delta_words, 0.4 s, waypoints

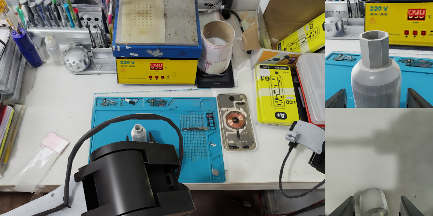R 391 674 206, 16 98 9, 53 -17 83, 39. L -44 657 247, -20 7 98, 98 2 20, 51. Camera 697, 1 89 45, 100 -2 0

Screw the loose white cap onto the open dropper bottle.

R down 1 away 1 tipaway 0 close 5 L up 1 tipaway 0 close 1
